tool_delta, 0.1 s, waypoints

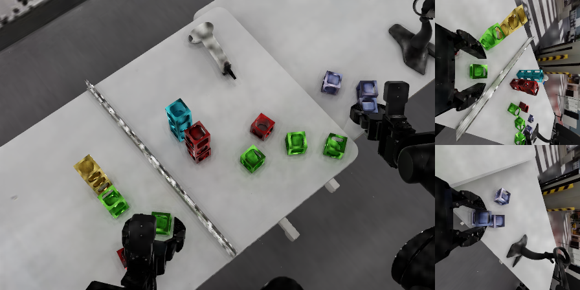R 405 1178 564, 0 71 70, 100 0 1, 45. L -138 1110 243, 6 70 71, 100 1 -10, 73. Camera 1167, 0 93 36, 100 0 0

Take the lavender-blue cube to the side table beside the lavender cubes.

R494500506500500500455 L477503517497499499483
